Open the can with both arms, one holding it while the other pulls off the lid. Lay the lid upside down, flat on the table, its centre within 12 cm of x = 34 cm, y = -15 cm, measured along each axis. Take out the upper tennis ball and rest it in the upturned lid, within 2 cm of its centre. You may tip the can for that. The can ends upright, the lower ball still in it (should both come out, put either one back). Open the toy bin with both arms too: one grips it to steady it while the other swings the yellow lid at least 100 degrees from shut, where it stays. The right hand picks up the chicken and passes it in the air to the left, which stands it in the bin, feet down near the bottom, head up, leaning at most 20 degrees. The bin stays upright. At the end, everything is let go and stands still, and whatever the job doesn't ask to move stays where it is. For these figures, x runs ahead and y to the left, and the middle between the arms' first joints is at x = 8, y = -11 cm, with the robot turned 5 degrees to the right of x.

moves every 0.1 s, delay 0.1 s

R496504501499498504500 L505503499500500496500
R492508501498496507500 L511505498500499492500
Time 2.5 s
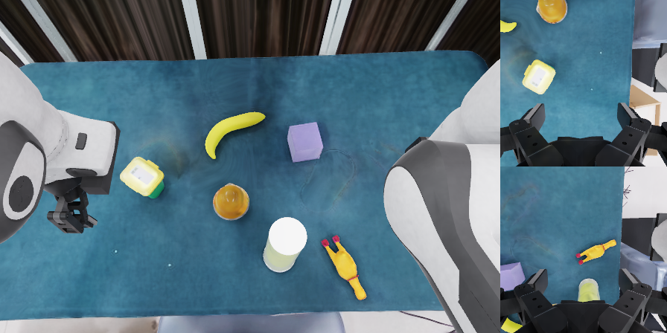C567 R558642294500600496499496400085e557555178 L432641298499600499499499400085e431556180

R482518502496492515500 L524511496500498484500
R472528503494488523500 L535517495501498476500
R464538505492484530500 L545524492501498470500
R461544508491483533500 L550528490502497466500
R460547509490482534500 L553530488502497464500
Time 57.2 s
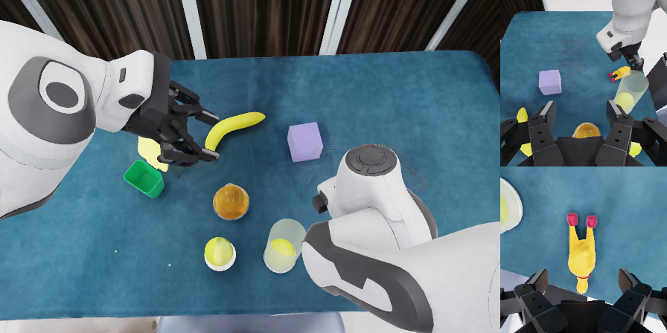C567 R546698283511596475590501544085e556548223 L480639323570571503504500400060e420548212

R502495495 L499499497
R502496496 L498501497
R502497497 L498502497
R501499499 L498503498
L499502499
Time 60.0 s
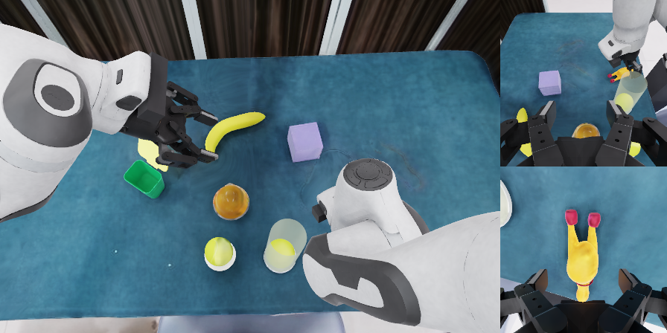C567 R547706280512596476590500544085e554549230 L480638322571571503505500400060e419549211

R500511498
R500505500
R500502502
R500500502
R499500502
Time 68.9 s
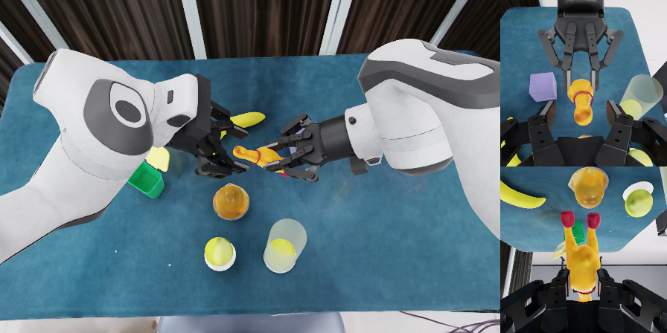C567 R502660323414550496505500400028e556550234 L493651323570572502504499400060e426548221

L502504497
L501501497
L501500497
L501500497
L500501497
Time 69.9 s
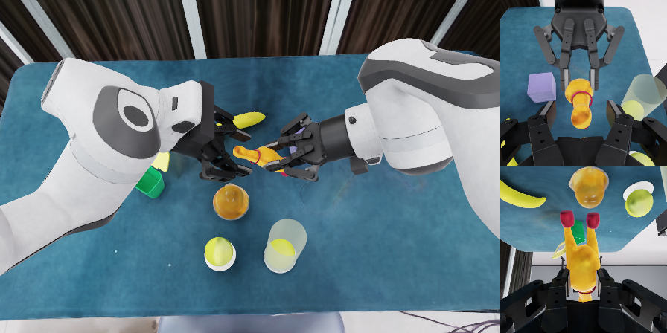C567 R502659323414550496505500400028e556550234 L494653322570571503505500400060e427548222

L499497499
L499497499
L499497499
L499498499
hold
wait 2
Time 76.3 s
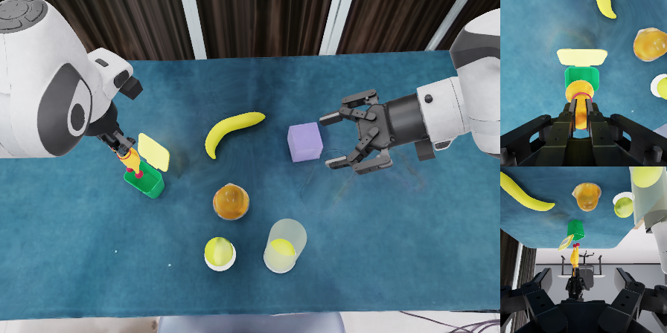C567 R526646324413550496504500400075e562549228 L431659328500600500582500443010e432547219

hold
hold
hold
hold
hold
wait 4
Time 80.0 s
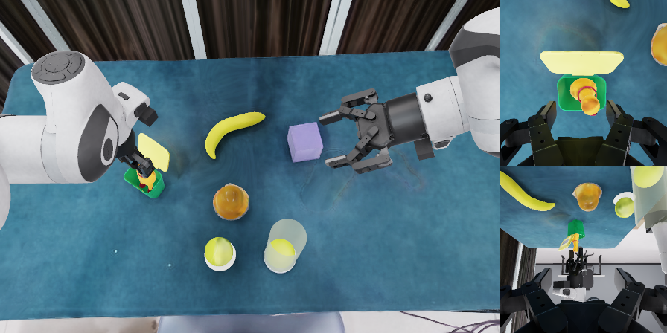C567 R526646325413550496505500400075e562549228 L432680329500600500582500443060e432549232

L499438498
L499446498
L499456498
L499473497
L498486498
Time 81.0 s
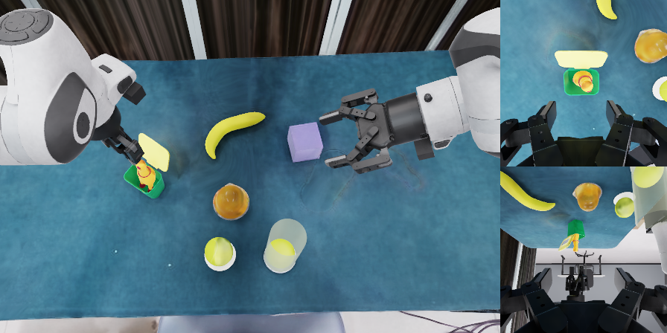C567 R526646325413550496505500400075e562549228 L432662328500600501582501443060e432547220

L499496501
L499497501
hold
hold
hold
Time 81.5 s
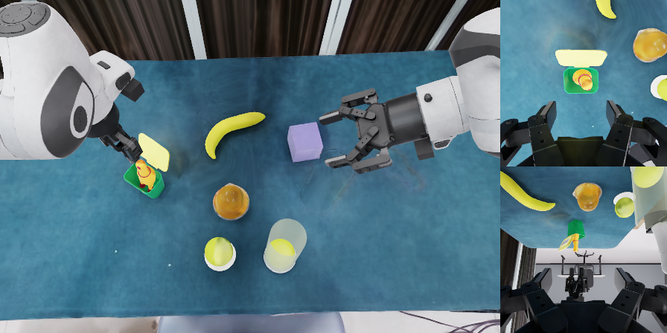C567 R526646325413550496505500400075e562549228 L432660328500600500583500444060e432547220

hold
hold
hold
hold
hold
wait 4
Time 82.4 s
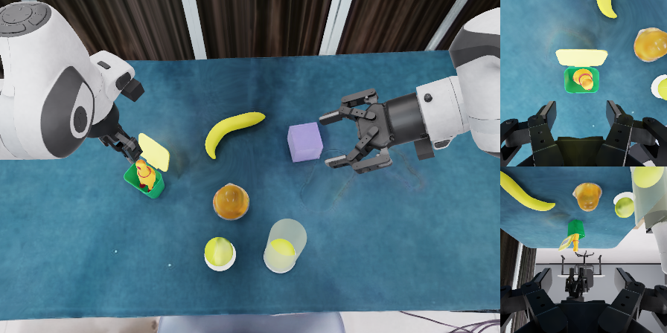C567 R526646325413550496505500400075e562549228 L431660328500600500583500444060e432547220

hold
hold
hold
hold
hold
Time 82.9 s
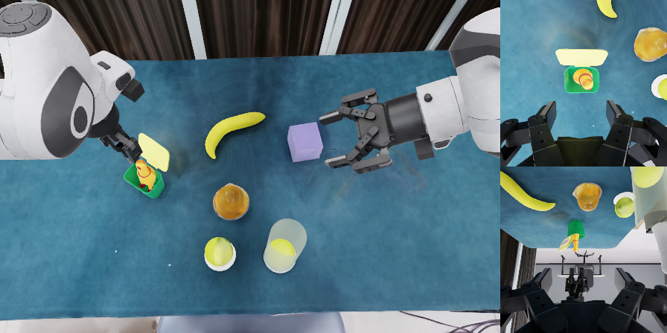C567 R526646325413550496505500400075e562549228 L431660328500600499583500444060e432547220

hold
hold
hold
hold
hold
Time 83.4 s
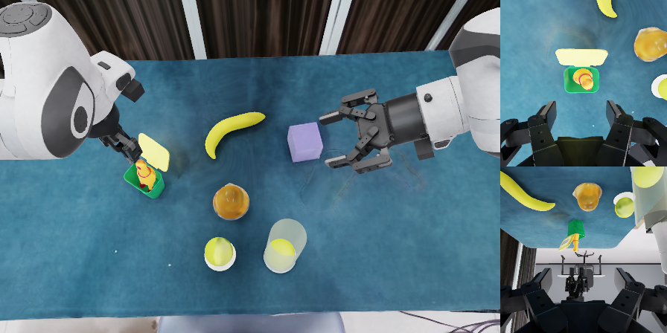C567 R526646325413550496505500400075e562549228 L431660328500600499583500444060e432547220

done
